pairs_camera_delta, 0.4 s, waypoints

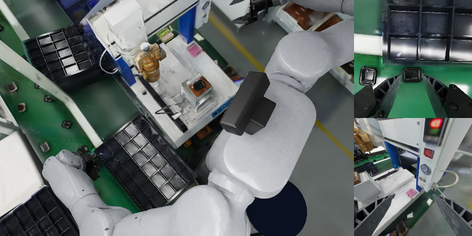R 222 -422 922, -81 11 58, 6 -96 26, 82. L -359 211 1013, 10 17 98, 70 69 -19, 43. Camera 1010, 0 -27 -96

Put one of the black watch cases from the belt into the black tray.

L: position x=+1 y=-1 z=-2 rotation rx=+0.1 ry=+0.0 rz=-0.2 grip=-13
